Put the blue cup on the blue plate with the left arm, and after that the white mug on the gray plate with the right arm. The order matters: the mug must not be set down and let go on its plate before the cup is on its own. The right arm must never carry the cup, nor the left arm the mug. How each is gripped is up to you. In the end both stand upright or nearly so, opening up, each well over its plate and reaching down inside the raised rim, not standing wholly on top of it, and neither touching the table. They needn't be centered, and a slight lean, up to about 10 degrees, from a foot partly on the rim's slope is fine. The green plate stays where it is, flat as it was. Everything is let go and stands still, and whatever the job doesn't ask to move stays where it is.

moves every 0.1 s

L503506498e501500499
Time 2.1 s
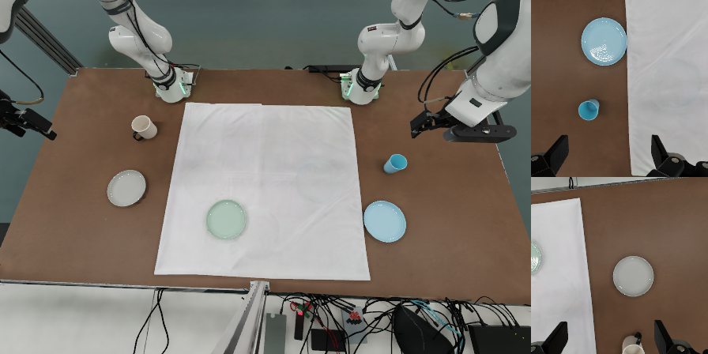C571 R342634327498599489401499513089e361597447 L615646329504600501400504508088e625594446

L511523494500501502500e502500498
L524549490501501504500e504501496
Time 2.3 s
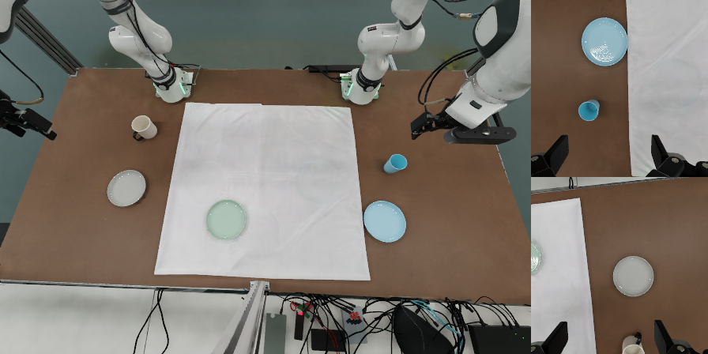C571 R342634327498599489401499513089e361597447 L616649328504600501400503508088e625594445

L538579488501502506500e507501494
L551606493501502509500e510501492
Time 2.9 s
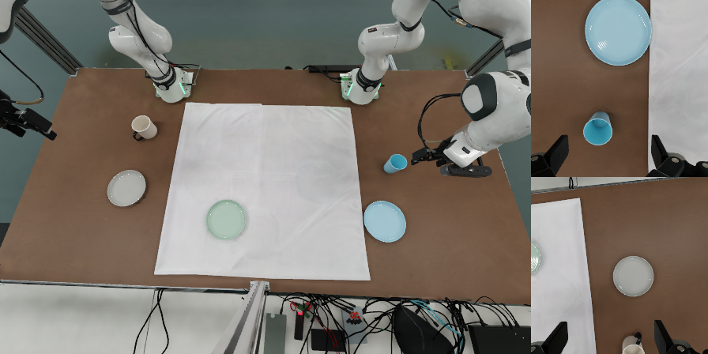C571 R342634327498599489401499513089e361597447 L638690326495600505400494508088e629595440

L550603546496497507500e511500503
L551606560497496507500e512500502
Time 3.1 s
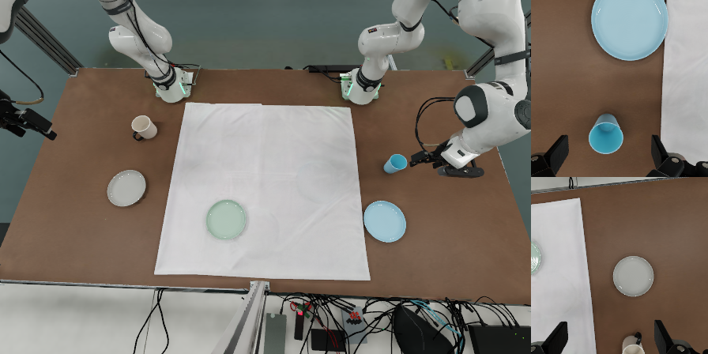C571 R342634327498599489401499513089e361597447 L648709332491600503401491506088e631595439

L545595566497496506500e511500503
L532573559497496504500e509500503
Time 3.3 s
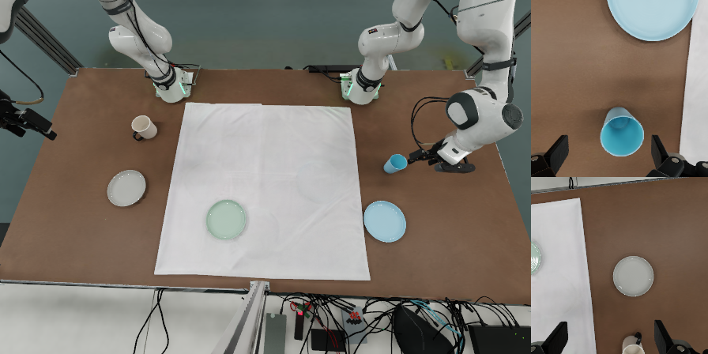C571 R342634327498599489401499513089e361597447 L657725342489599503401489503088e633596438

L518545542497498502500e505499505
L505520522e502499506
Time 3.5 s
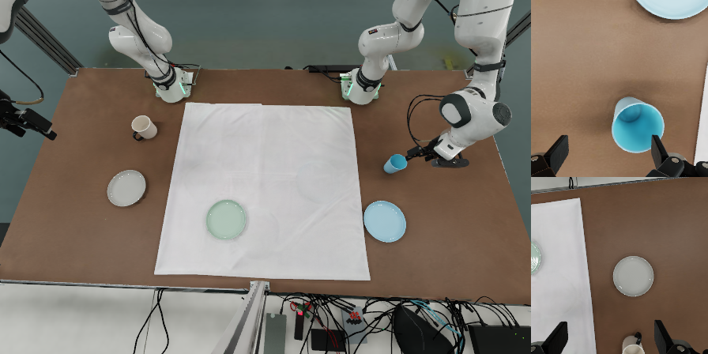C571 R342634327498599489401499513089e361597447 L661733349488599502401488501088e634596438

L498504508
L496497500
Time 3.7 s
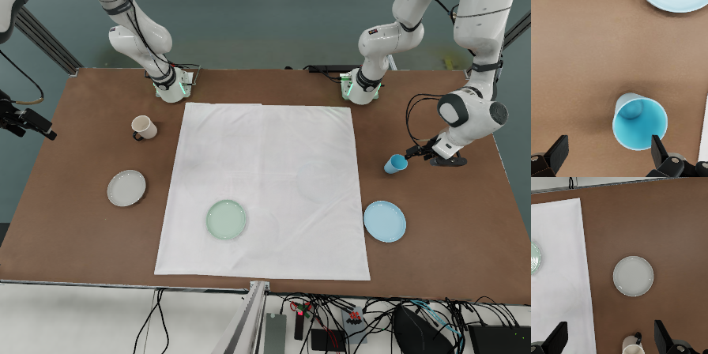C571 R342634327498599489401499513089e361597447 L661734351488599502401488501088e634596438

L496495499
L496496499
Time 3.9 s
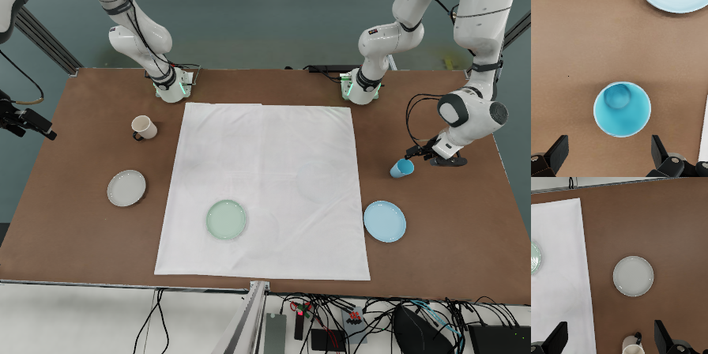C571 R342634327498599489401499513089e361597447 L661734350488599502401488501088e634596438

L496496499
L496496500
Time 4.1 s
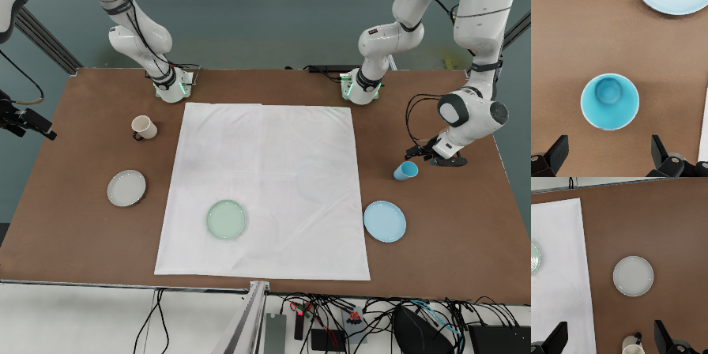C571 R342634327498599489401499513089e361597447 L661734350488599501401488501088e634596438

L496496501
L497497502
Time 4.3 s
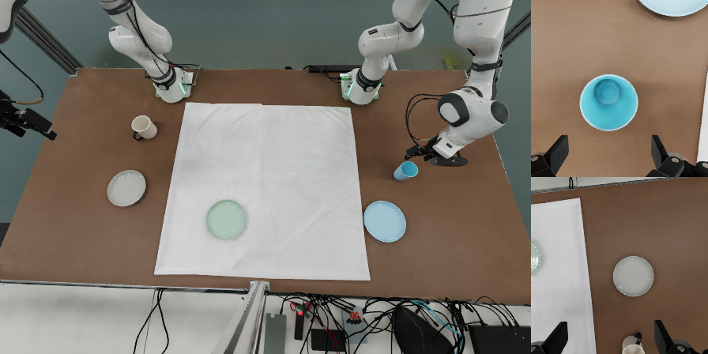C571 R342634327498599489401499513089e361597447 L661734350487599501401487502088e634596438

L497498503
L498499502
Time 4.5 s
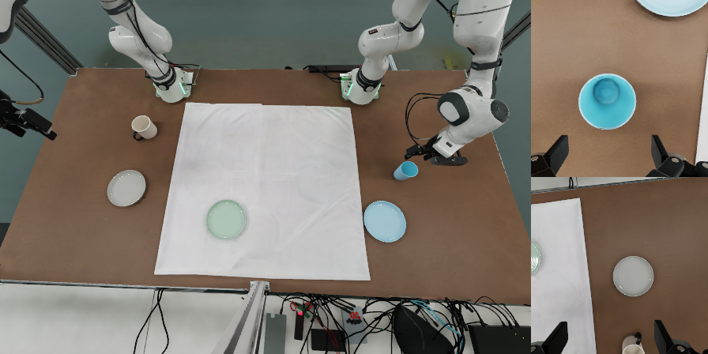C571 R342634327498599489401499513089e361597447 L660733350487599500401487502088e634595439

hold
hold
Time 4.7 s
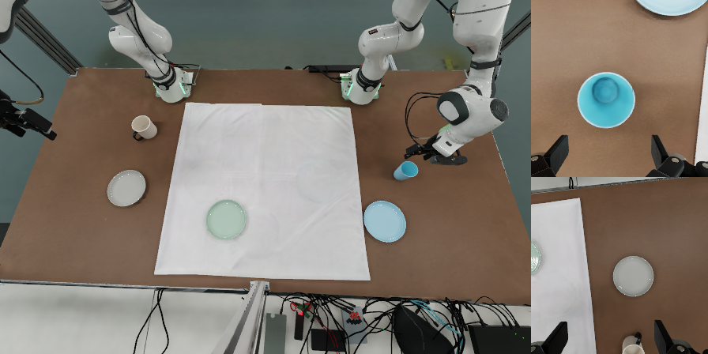C571 R342634327498599489401499513089e361597447 L660733350487599500401487502088e634595440

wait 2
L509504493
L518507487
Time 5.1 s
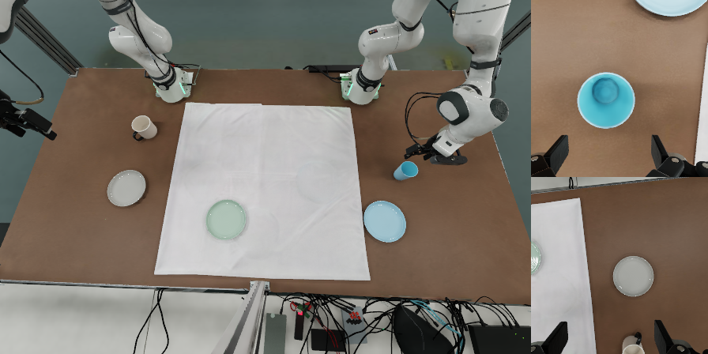C571 R342634327498599489401499513089e361597447 L660733350487599499401487502088e634595440

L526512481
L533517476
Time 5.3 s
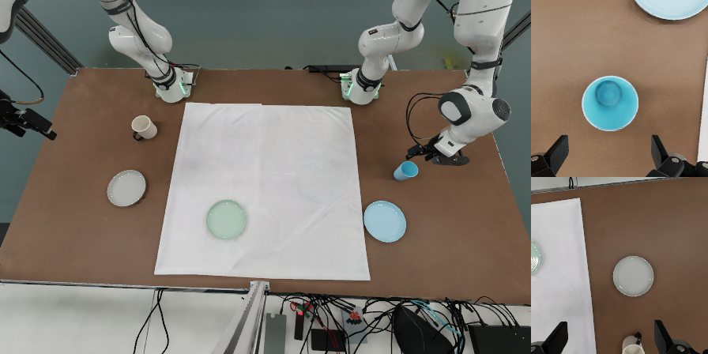C571 R342634327498599489401499513089e361597447 L662733349487599498401487503088e634596438

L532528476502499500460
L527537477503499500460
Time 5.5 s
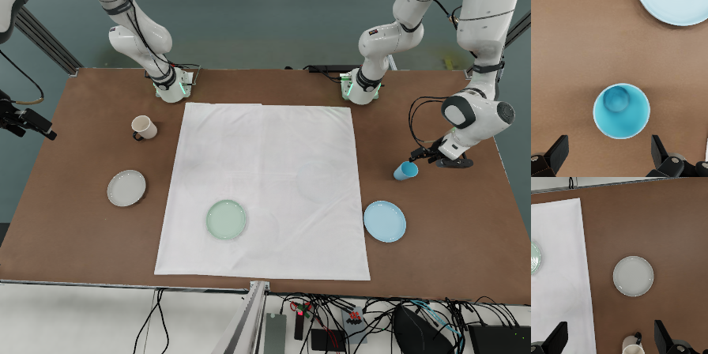C571 R342634327498599489401499513089e361597447 L666735346487599498401487502080e636597434

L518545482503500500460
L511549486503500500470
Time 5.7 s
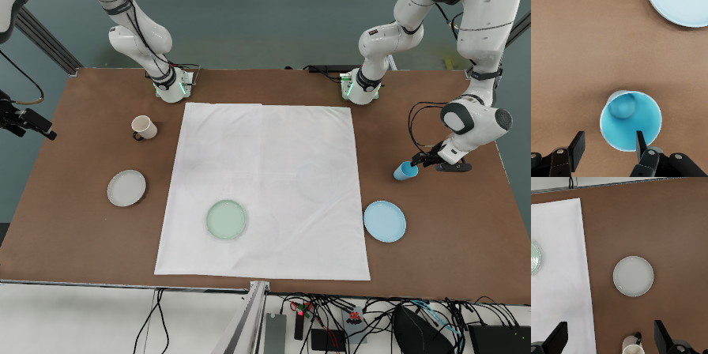C571 R342634327498599489401499513089e361597447 L668741345487599499401487502053e637599429

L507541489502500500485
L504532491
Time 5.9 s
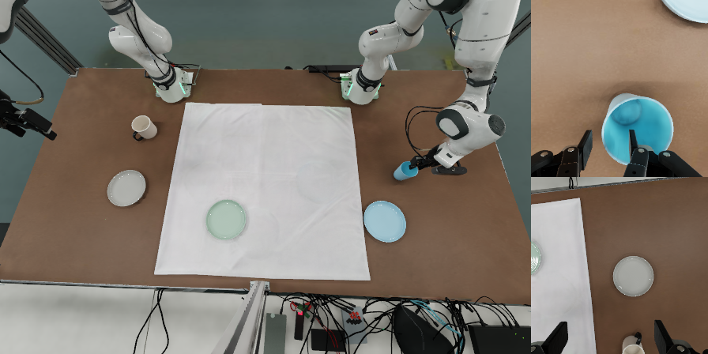C571 R342634327498599489401499513089e361597447 L668746344487599499401487501043e638601424

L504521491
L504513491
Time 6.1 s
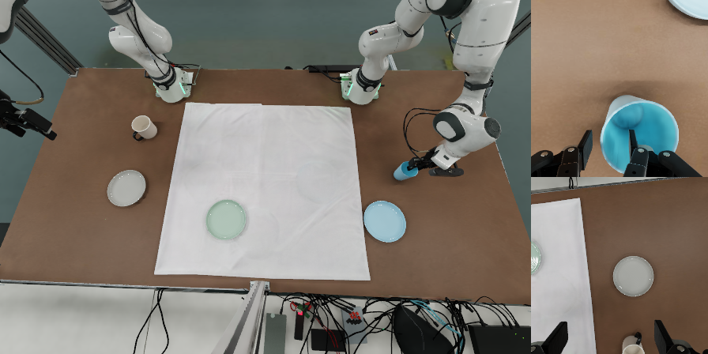C571 R342634327498599489401499513089e361597447 L668749344487599500401487501043e638602423

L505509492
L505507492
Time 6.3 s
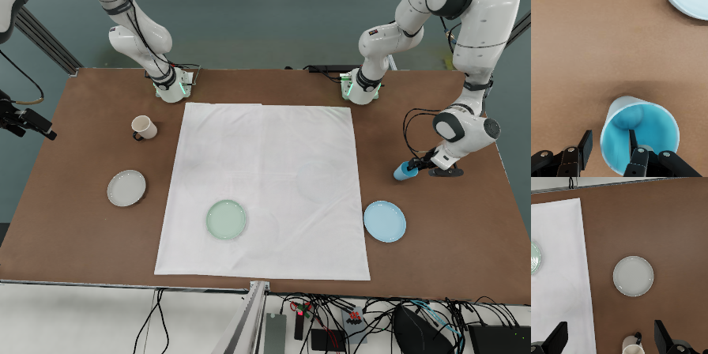C571 R342634327498599489401499513089e361597447 L668749344487599499401487501043e638602422

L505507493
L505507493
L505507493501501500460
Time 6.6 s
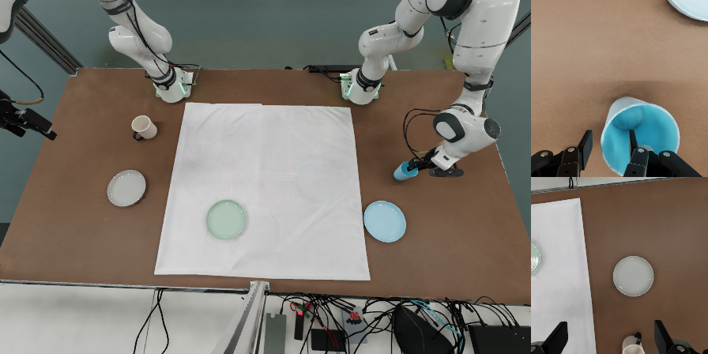C571 R342634327498599489401499513089e361597447 L668749344487599499401487501043e638603422

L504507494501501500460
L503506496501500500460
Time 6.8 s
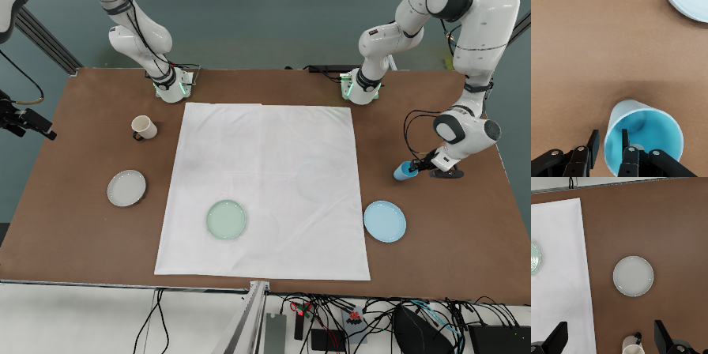C571 R342634327498599489401499513089e361597447 L668750343487599500401487502021e639603421

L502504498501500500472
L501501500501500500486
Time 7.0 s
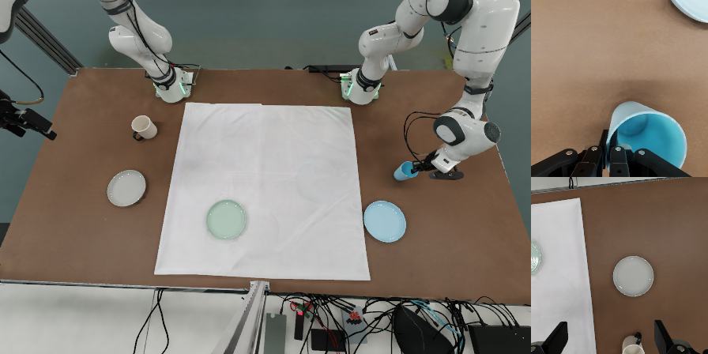C571 R342634327498599489401499513089e361597447 L669751342487599500401487502007e639604419

L500500501501500500493
L499498502501500501493
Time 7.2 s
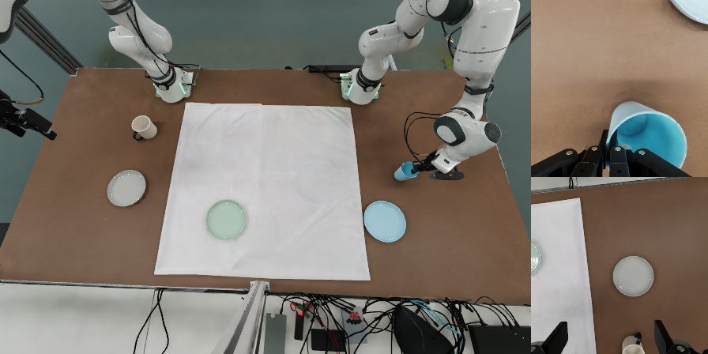C571 R342634327498599489401499513089e361597447 L669751342487599500401487502006e639604419

L499497503501500500493
L499489503
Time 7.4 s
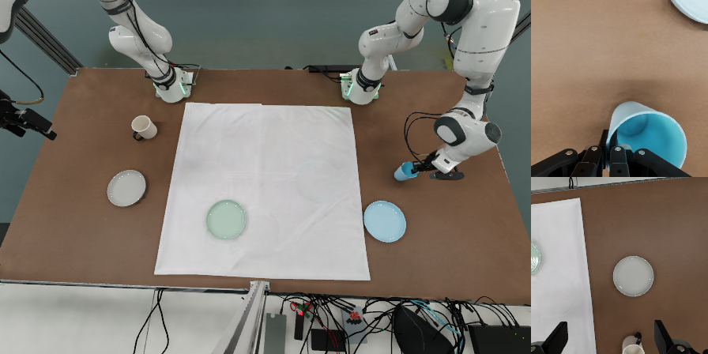C571 R342634327498599489401499513089e361597447 L669751342487599500401487502006e639604419

L499480502
L499466502
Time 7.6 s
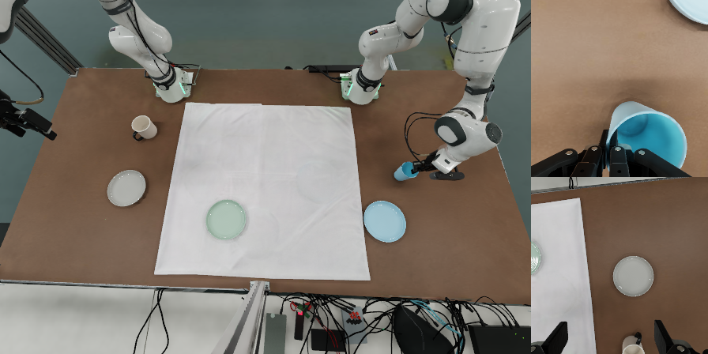C571 R342634327498599489401499513089e361597447 L669750341486599500401486502006e639604420

L499452503
L500457505
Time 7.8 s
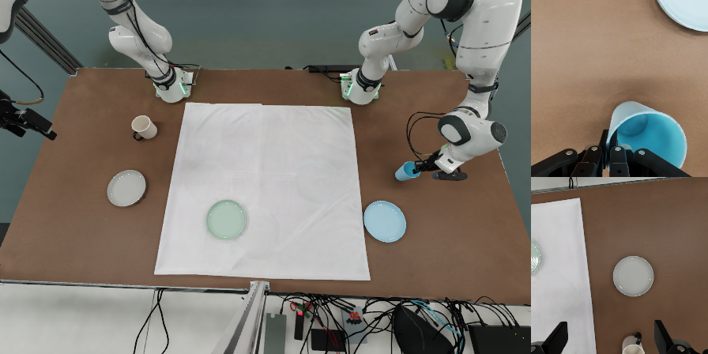C571 R342634327498599489401499513089e361597447 L668747340486599501401486503006e639603421

L501466508
L502479510
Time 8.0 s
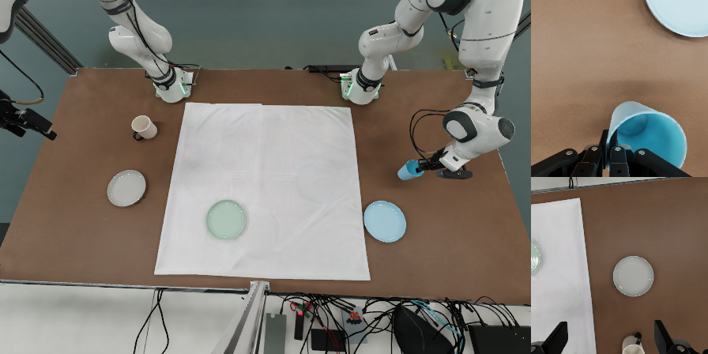C571 R342634327498599489401499513089e361597447 L668741339485599500401485504006e638601424

L502489511501498498493
L501493511502498498493
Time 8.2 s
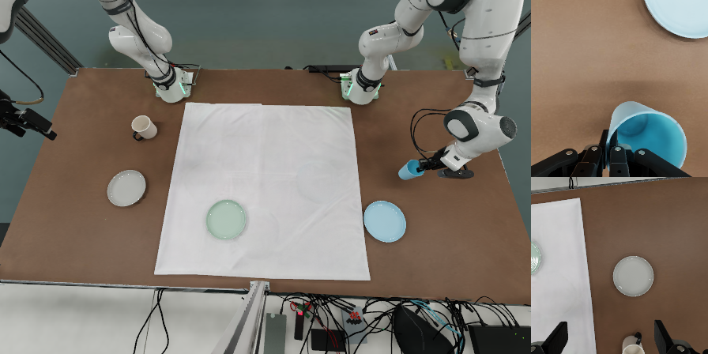C571 R342634327498599489401499513089e361597447 L669740340485599499401485504006e638601425

L501493511502498498493
L500493510
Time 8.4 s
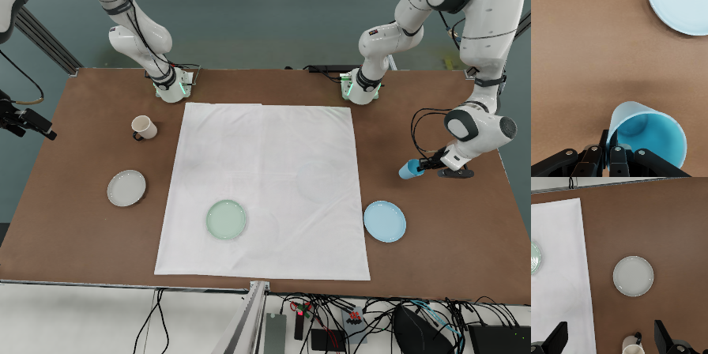C571 R342634327498599489401499513089e361597447 L669740341486599501401486503006e638601425

L499493508
L497494505
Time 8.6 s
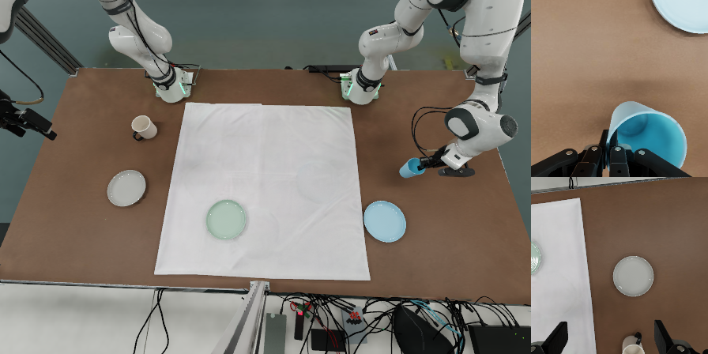C571 R342634327498599489401499513089e361597447 L669739342487599501401487502006e638600427

L497497503
L497499501
